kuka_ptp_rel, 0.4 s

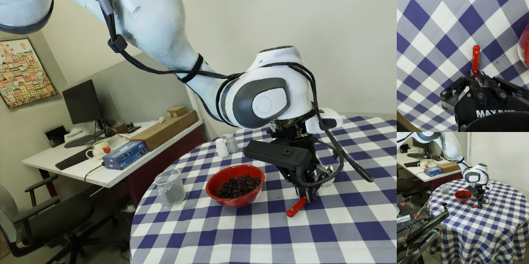R joints -13 55 -14 -95 21 148 -14, 591 -298 13, 0 0 -100, 43 90 0, 14. Camera 133 -399 382, 76 57 -30, 49 -82 -31

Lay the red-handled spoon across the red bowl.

PTP_REL {A1 2.39, A2 -8.95, A3 -2.40, A4 -5.10, A5 -1.54, A6 -3.81, A7 1.03}
GRIP(0.4)
